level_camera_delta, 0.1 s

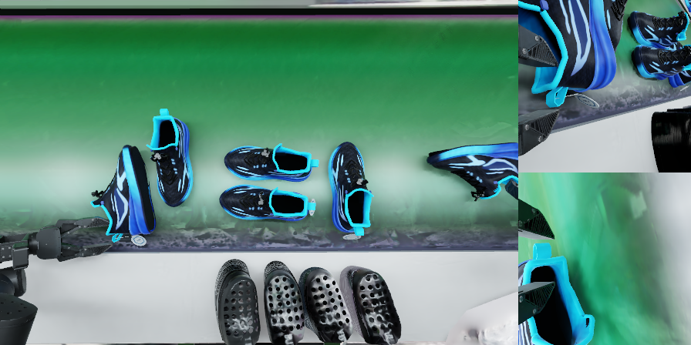R 726 793 63, 2 77 63, -97 -13 20, 52. L -411 800 -69, 85 52 10, 2 15 -99, 53. Camera 850, 0 99 13, 100 0 0

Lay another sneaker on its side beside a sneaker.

R487481474499493501501 L484485497500500500501
